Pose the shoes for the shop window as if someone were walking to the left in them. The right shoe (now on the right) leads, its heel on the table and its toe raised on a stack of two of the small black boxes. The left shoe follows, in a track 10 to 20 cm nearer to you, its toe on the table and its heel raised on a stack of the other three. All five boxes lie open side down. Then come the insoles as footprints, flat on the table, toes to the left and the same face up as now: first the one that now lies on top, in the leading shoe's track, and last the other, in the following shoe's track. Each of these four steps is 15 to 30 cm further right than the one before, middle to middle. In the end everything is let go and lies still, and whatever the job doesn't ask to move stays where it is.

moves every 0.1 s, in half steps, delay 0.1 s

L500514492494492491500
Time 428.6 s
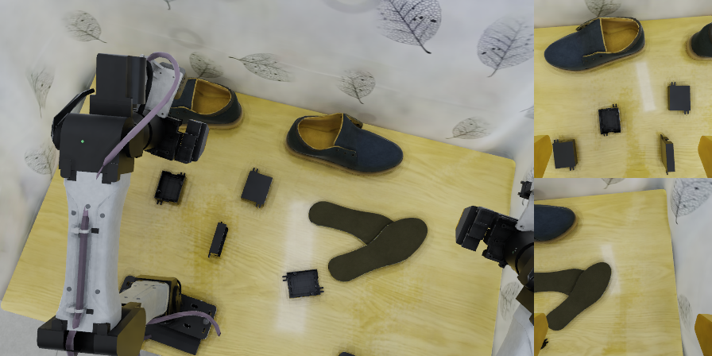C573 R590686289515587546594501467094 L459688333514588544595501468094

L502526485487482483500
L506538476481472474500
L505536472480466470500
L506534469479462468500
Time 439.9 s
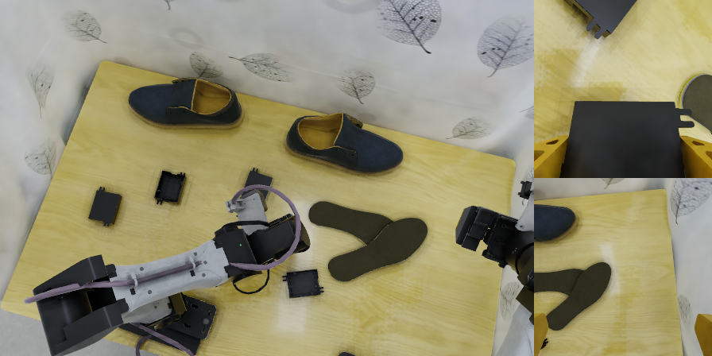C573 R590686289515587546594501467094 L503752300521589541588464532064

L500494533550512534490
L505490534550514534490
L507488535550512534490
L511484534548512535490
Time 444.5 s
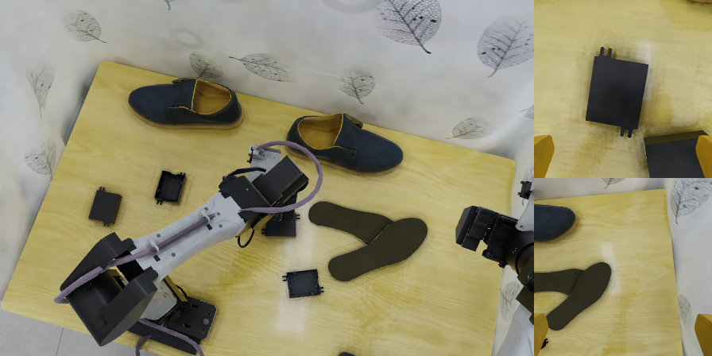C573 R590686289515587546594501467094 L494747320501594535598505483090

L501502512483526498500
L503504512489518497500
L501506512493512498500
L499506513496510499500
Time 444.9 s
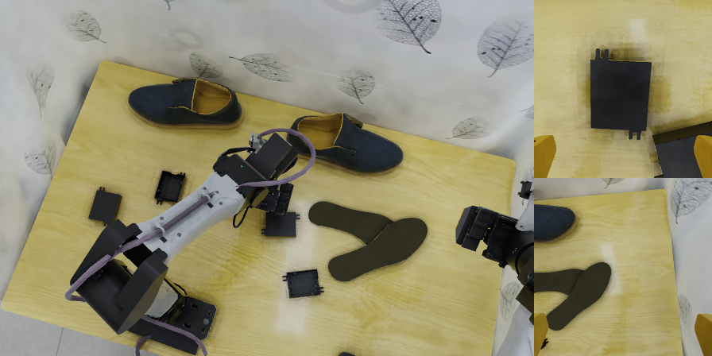C573 R590686289515587546594501467094 L494749322505597522596502473089

L497506513498508501500
L498504517498506501500
L501502518
L502496516
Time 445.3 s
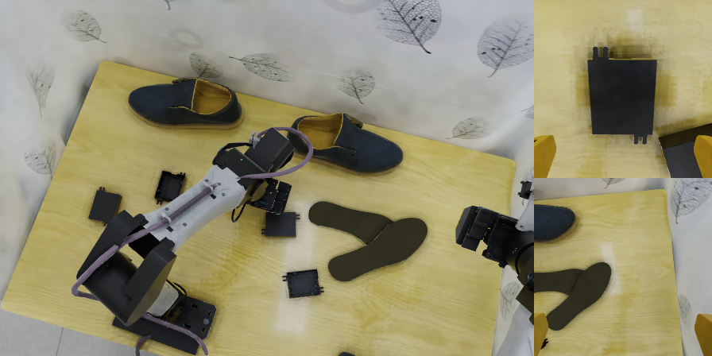C573 R590686289515587546594501467094 L493752322505598517595501469089

L504492514
L503490512
L502490514
L502490514
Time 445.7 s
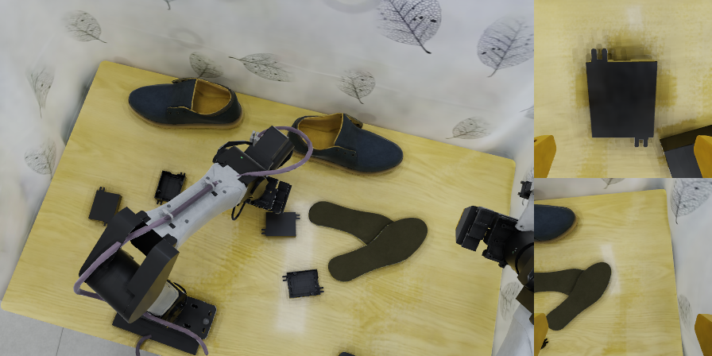C573 R590686289515587546594501467094 L493752322505599516595500468089

L502490514
L501492510
L500494506
L497494505
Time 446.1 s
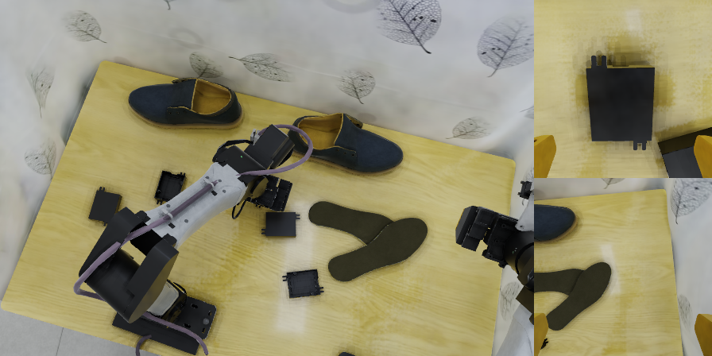C573 R590686289515587546594501467094 L493752323506598517595500468089

L497494505
L499496504
L499496502
hold
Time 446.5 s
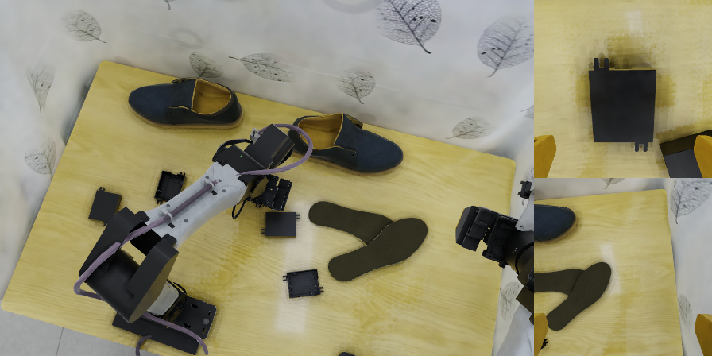C573 R590686289515587546594501467094 L493751324505598518595501468089

hold
hold
L501516504499502498500
L502530508
L499544504
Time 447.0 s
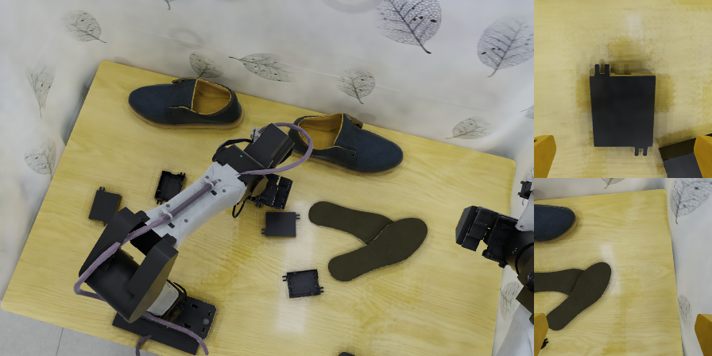C573 R590686289515587546594501467094 L494751326507598521595500469089

L491548490491504504500
L487554481487502507500
L486552479487502507500
L486554479487502506500
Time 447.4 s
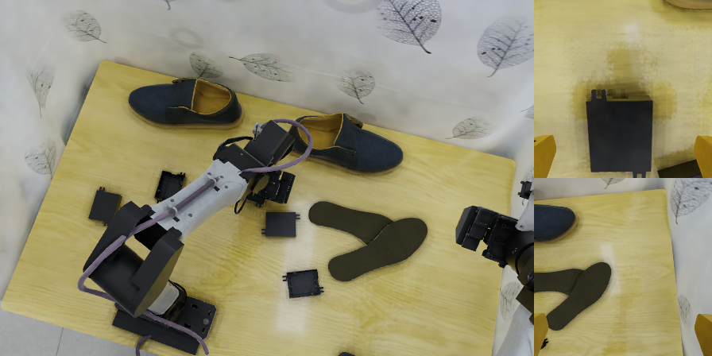C573 R590686289515587546594501467094 L495753329509597523595499468089

L486552477487502506500
L485552475487502506500
L487550474487502506500
L485552475487502506500
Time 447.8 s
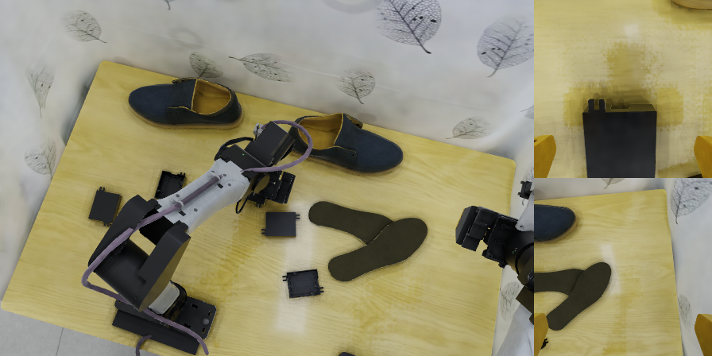C573 R590686289515587546594501467094 L496756330509597524595499468089

L485546475487502506500
L485540473487500506500
L487534473487502506500
L487534473489500505500
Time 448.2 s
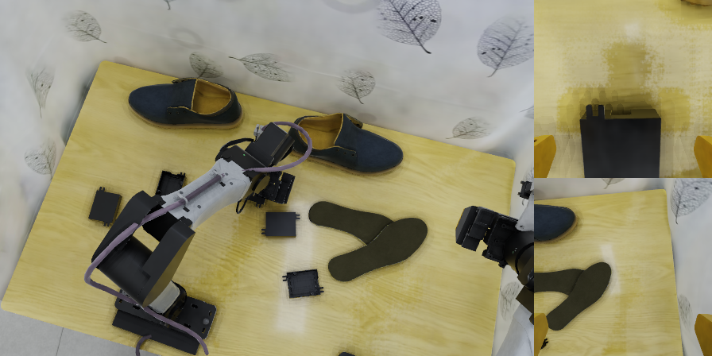C573 R590686289515587546594501467094 L495758330508597523595500468089

L487534473489500505500
L486534471487500506500
L490526476489500505500
L496514485494500502500
L497506490
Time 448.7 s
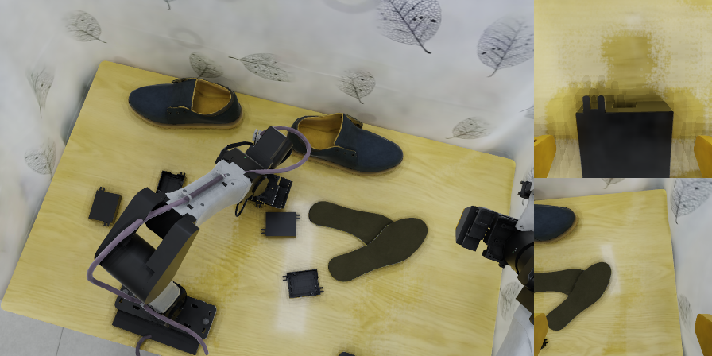C573 R590686289515587546594501467094 L494762328506598520595500467089

L500504494
hold
hold
hold
L500500500500500500460
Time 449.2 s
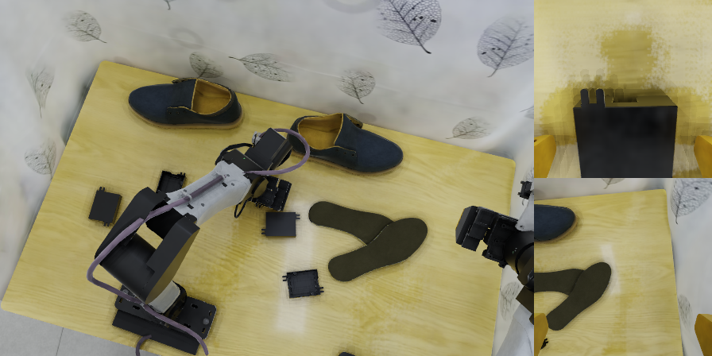C573 R590686289515587546594501467094 L493762327506598519594500467089

L500500500500500500460
L500500500500500500460
L500500500500500500460
L500500500500500500460
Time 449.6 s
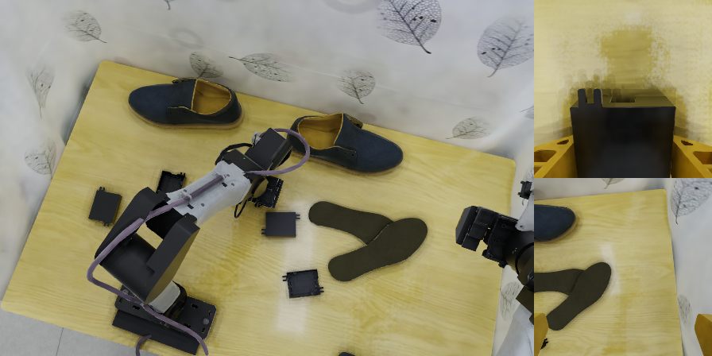C573 R590686289515587546594501467094 L494763327506598519594500467052

L500500500500500500460
L503478505507500494490
L509456512512500491490
L515436500510490491490
L520420491506482492490
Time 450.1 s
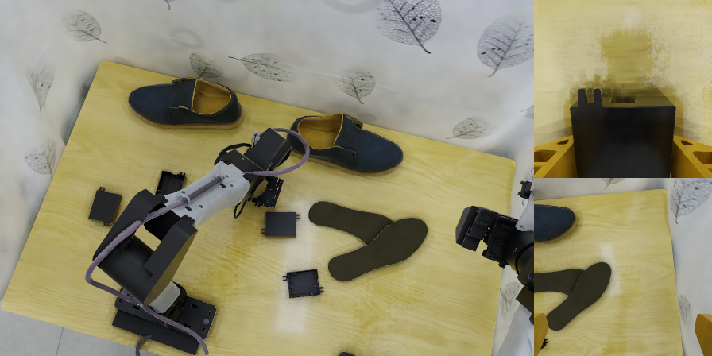C573 R590686289515587546594501467094 L493761326507598519595500468052

L535426483506468492490
L550430485510456491490
L548440479509448494490
L545448476509442494490
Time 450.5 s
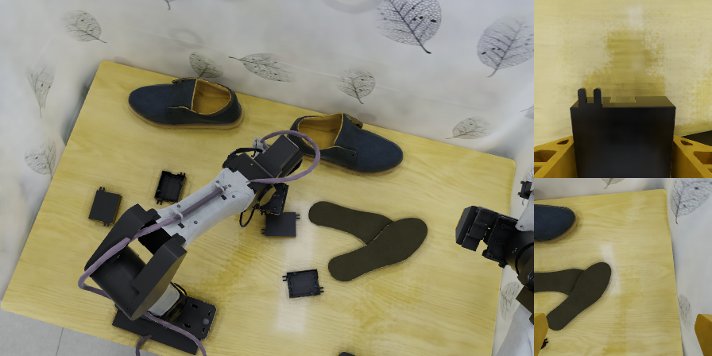C573 R590686289515587546594501467094 L497754319503599516598500480052

L544452478511438493490
L543456476511436493490
L543460474511436495490
L545464474509436496490
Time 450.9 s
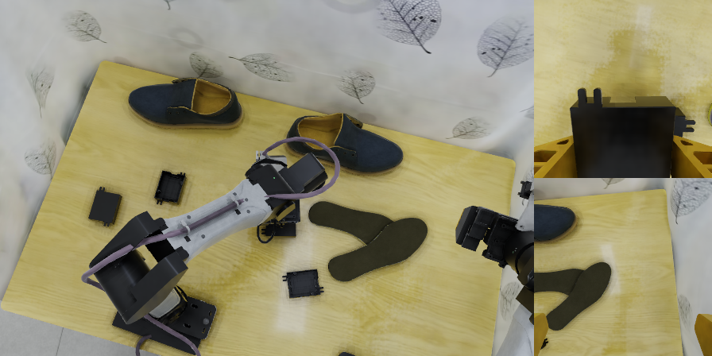C573 R590686289515587546594501467094 L502750311498599515600501506052

L542470472510436497490
L541474475510438497490
L532478487511454495490
L531480492511458495490
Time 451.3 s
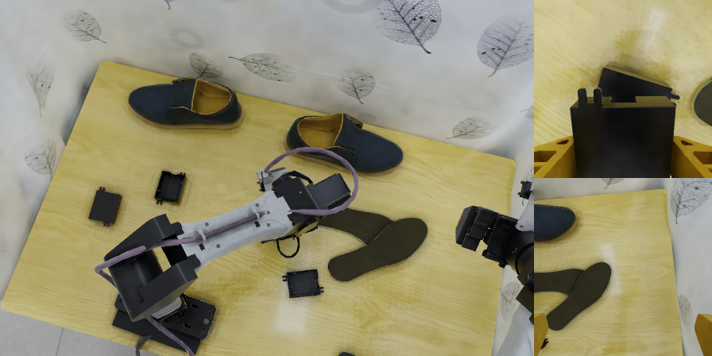C573 R590686289515587546594501467094 L507747303491599514594504533052

L527482491512460497490
L530482490512464497490
L524484496510472497490
L518490506510478497490
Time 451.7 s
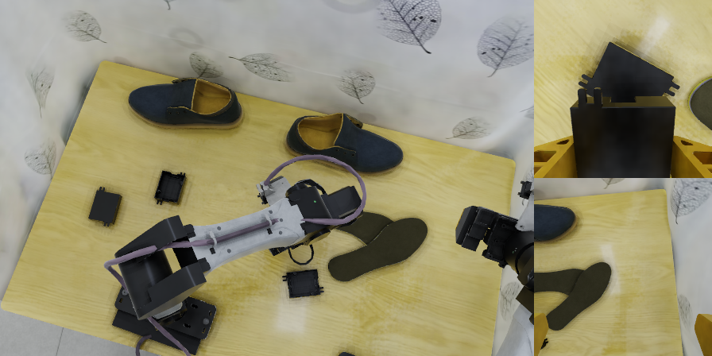C573 R590686289515587546594501467094 L509747300488598513587504549052

L513496511510482497490
L511502511510486497490
L511504511510488497490
L507508511508490498490
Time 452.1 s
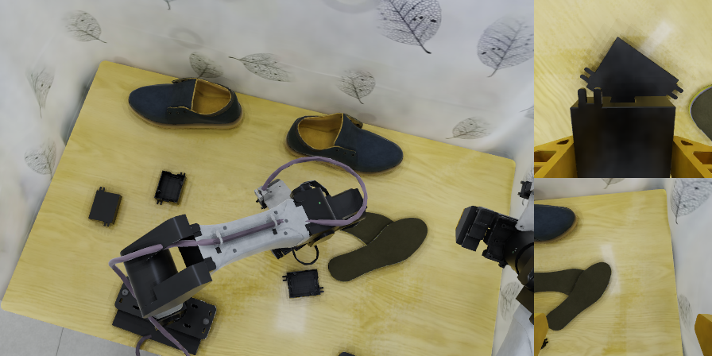C573 R590686289515587546594501467094 L510748299486598513582504557052

L504508509506492500490
L502504508504496501490
L500502506505498503490
L500500506
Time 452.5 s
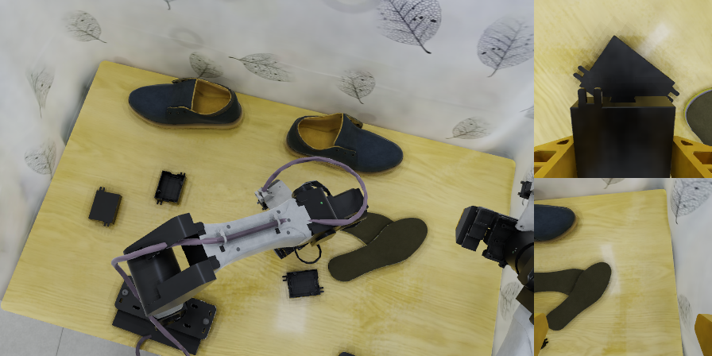C573 R590686289515587546594501467094 L510749300486598513580503561052

L500500506
L502500506
L500498506
L501500504
